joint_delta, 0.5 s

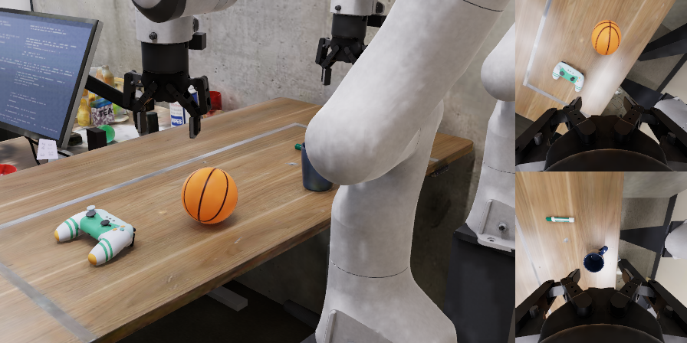R joints 3 -26 0 -153 6 127 45, 383 -215 243, 0 9 -100, -100 1 0, 85. L joints 8 -25 -4 -151 -2 127 21, 393 277 252, 2 1 -100, -87 -49 -2, 85. Camera -409 920 579, 63 -68 -37, -73 -68 0

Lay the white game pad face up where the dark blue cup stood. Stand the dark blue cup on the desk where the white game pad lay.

R536746487591624622414500 L550844476681529646066500
